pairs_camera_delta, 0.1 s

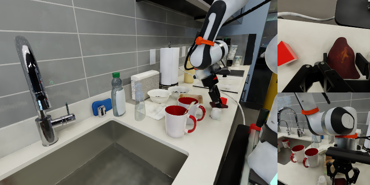R 431 63 718, 40 92 3, -56 27 -78, 55. Camera 519, -4 -94 -33

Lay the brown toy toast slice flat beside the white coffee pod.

position x=+1 y=+16 z=+8 rotation rx=+1.0 ry=-0.3 rz=+0.8 grip=-40
